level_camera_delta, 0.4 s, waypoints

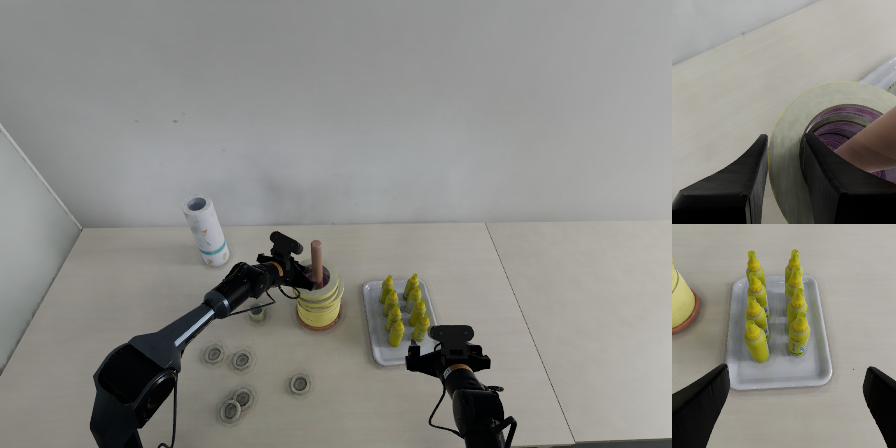R 236 759 319, 1 65 76, 100 -3 1, 99. L -81 781 533, 38 69 62, 85 0 -52, 25. Camera 963, 1 75 66, 100 -2 0

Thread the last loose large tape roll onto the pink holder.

R500500500500500500501 L502511499499501501475
